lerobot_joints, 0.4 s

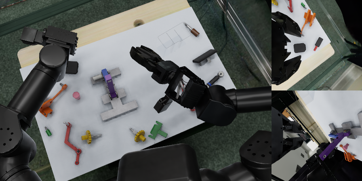R joints -44 -70 76 -139 85 30 40, 485 -123 204, 90 35 -27, -10 76 65, 15. L joints -86 20 -95 -64 163 -15 83, 601 151 67, 12 22 -97, 84 -55 -2, 82. Camera 131 40 1046, 25 -12 -96, -39 -92 1
{"right_j1.pos": -44.0, "right_j2.pos": -69.6, "right_j3.pos": 75.7, "right_j4.pos": -139.2, "right_j5.pos": 84.9, "right_j6.pos": 29.7, "right_j7.pos": 40.3, "right_grip.pos": 19, "left_j1.pos": -86.3, "left_j2.pos": 19.8, "left_j3.pos": -95.4, "left_j4.pos": -64.4, "left_j5.pos": 162.6, "left_j6.pos": -14.7, "left_j7.pos": 82.5, "left_grip.pos": 100}

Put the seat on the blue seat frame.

{"right_j1.pos": -44.0, "right_j2.pos": -69.6, "right_j3.pos": 75.7, "right_j4.pos": -139.2, "right_j5.pos": 84.9, "right_j6.pos": 29.7, "right_j7.pos": 40.3, "right_grip.pos": 19, "left_j1.pos": -85.0, "left_j2.pos": 16.9, "left_j3.pos": -95.5, "left_j4.pos": -63.0, "left_j5.pos": 161.7, "left_j6.pos": -21.4, "left_j7.pos": 82.9, "left_grip.pos": 100}
